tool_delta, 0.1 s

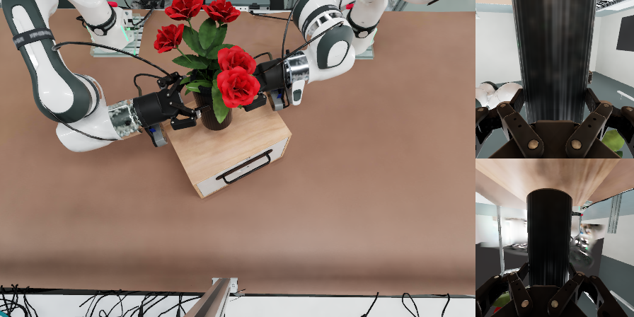R -87 619 394, 94 -1 35, -35 2 94, 89. L -51 627 406, -96 2 -28, 28 -2 -96, 89. Camera 1022, -1 94 33, 100 1 0

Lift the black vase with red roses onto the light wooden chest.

R505489525497499502500 L496509504500494497499
